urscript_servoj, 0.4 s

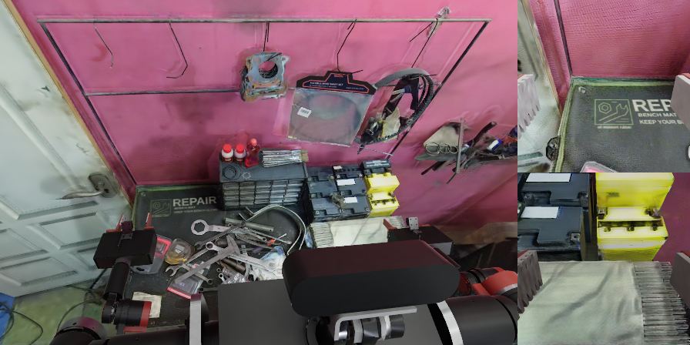R joints 67 -69 -69 -136 27 63 2, 368 -417 187, 80 -3 -60, -1 -100 3, 70. L joints -50 -89 106 -141 27 34 -19, 443 400 194, 94 -1 -34, 0 -100 2, 70. Torso joints 617. Base. Camera 18 128 1045, 55 -11 -83, -11 -99 6
servoj([1.1653, -1.1961, -1.2061, -2.3671, 0.4723, 1.1011, 0.0308]) # right
rq_move(0) # right
servoj([-0.8743, -1.5571, 1.8462, -2.4682, 0.4700, 0.5876, -0.3308]) # left
rq_move(0) # left
set_torso([0.617])
set_base([0.000, 0.000, 0.0000])

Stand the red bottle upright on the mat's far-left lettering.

set_base([0.020, -0.002, -0.0028])
